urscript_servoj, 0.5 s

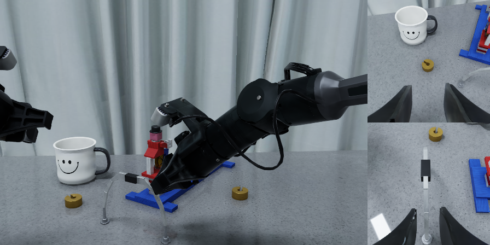R joints 43 91 -68 28 25 -36, 301 48 108, 40 64 -65, 85 -52 0, 21. L joints 0 51 -53 -14 43 17, 280 259 199, 81 -15 -57, -19 -98 -1, 32. Camera -287 31 369, 96 -3 -27, -3 -100 0
servoj([0.7436, 1.5816, -1.1882, 0.4879, 0.4371, -0.6259]) # right
rq_move(202) # right
servoj([0.0057, 0.8818, -0.9335, -0.2518, 0.7449, 0.2946]) # left
rq_move(174) # left

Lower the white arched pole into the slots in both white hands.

servoj([0.7635, 1.6357, -1.2125, 0.5054, 0.3894, -0.6229]) # right
rq_move(205) # right
